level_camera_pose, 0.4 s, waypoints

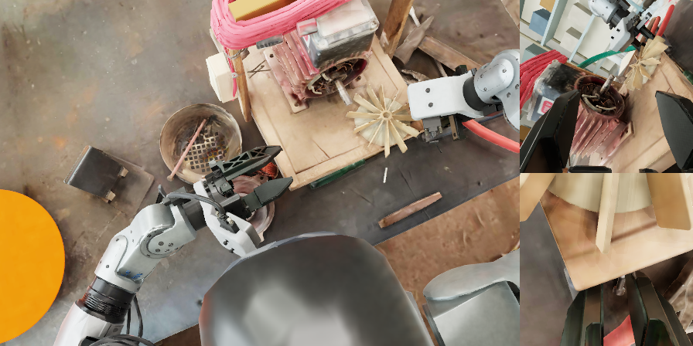R 267 649 211, -25 97 -1, -10 -1 100, 14. L 26 537 108, 89 -1 45, 25 85 -46, 57. Camera 670, 0 98 19, 100 0 0
R567662303475597499490499600014 L506634277589499545525585454057

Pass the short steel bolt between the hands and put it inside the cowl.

R567662305475597502490496599013 L506634277589499545525585453058
